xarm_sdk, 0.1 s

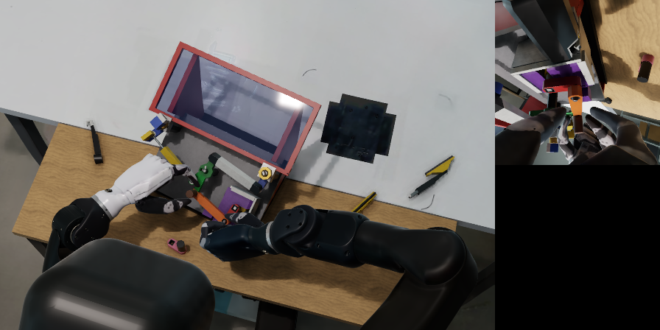R 372 30 130, 59 56 -58, -80 44 -40, 24, tips 1 91 168, 1 136 181, -12 97 120, -32 101 120, -51 103 119. L 409 101 130, 15 -74 -66, 91 -16 38, 26, tips -13 109 156, -14 160 161, 5 116 106, 20 117 104, 41 119 105. Camera -16 -147 1315, 39 13 -91, 31 -95 0
right.set_servo_cartesian([371.9, 29.7, 129.9, -145.6, 45.5, -92.9])
right.set_gripper_position(229)
right.move_thumb(1.4, 90.6, 167.7)
right.move_index(1.2, 136.5, 181.1)
right.move_middle(-12.0, 96.7, 120.1)
right.move_ring(-32.1, 100.7, 119.6)
right.move_little(-50.7, 103.5, 118.7)
left.set_servo_cartesian([409.3, 100.9, 129.7, 149.8, 40.1, 59.5])
left.set_gripper_position(245)
left.move_thumb(-13.1, 109.4, 155.7)
left.move_index(-13.6, 159.5, 161.2)
left.move_middle(4.7, 115.9, 106.3)
left.move_ring(20.1, 116.5, 103.6)
left.move_little(41.1, 119.4, 104.5)

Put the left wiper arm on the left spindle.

right.set_servo_cartesian([372.0, 29.8, 129.9, -145.6, 45.5, -92.9])
right.set_gripper_position(284)
right.move_thumb(1.3, 91.2, 167.5)
right.move_index(1.2, 136.4, 181.1)
left.set_servo_cartesian([407.0, 98.5, 137.5, 147.6, 39.9, 57.4])
left.set_gripper_position(321)
